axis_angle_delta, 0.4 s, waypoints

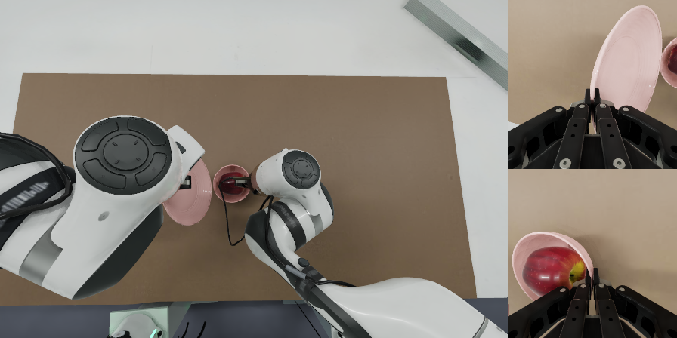R 524 3 62, 1 26 -97, -6 -96 -26, 5. L 504 208 256, -1 30 -95, 6 -95 -30, 6. Camera 465 3 759, 16 -2 -99, 0 -100 2

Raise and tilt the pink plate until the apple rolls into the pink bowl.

right position: -0.2 -0.1 0.2; rotation: 0.29 -0.30 -0.91 0.4; gripper: 0.0
left position: 0.5 -0.2 -0.5; rotation: 0.21 0.93 0.30 1.0; gripper: 0.0
